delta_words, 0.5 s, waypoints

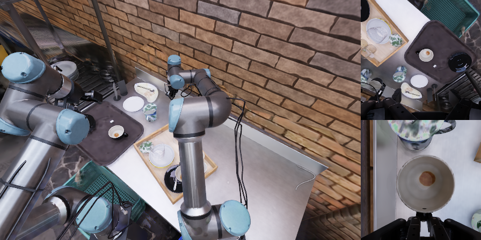R -49 881 885, -7 100 4, -58 -1 -82, 14. L -364 526 506, 3 87 49, -100 2 3, 88. Camera 958, 0 79 62, 100 -1 0

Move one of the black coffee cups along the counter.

R up 35 away 1 tipaway 0 close 14
